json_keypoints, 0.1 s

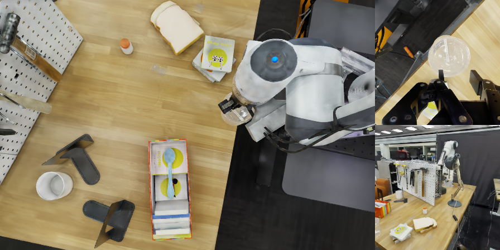R 364 95 178, 1 -1 -100, 72 69 0, 45. Camera 455 297 1063, 3 -13 -99, -98 -21 0
{"arm": {"points": [363.1, 96.1, 298.4, 340.3, 73.0, 178.4, 387.1, 117.8, 178.4]}}

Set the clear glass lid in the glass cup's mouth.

{"arm": {"points": [355.3, 96.8, 343.7, 332.1, 73.5, 223.8, 378.3, 119.4, 223.6]}}
